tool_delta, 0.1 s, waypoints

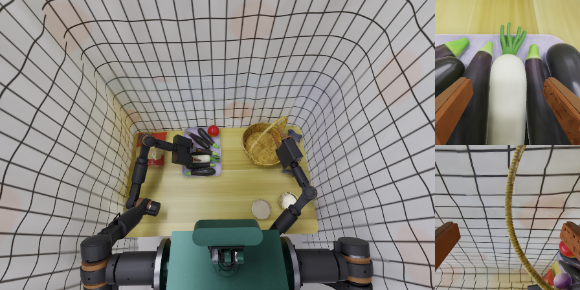R 261 871 442, -35 -1 94, 0 100 1, 72. L -108 1076 424, 74 67 2, 3 0 -100, 49. Camera 1155, -1 91 41, 100 1 0

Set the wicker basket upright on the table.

R504499516500500500501 L500499501499501501501
